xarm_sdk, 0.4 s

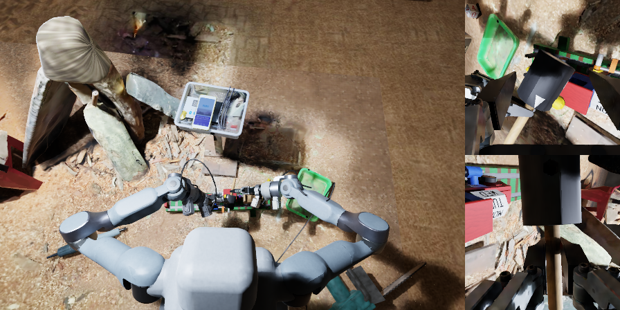R 379 -19 303, 6 89 -45, -21 45 87, 14. L 306 25 328, -1 -61 -79, -18 78 -60, 68. Camera 25 -30 1568, 40 1 -92, 3 -100 0
right.set_servo_cartesian([378.9, -19.1, 302.8, 117.2, 12.4, -177.7])
right.set_gripper_position(116)
left.set_servo_cartesian([305.6, 25.2, 327.5, -142.7, -6.9, -172.2])
left.set_gripper_position(574)

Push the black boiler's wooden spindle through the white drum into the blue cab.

right.set_servo_cartesian([379.2, -18.3, 303.2, 117.1, 12.4, -177.7])
right.set_gripper_position(0)
left.set_servo_cartesian([303.9, 33.3, 316.2, -139.4, -21.6, -163.0])
left.set_gripper_position(582)
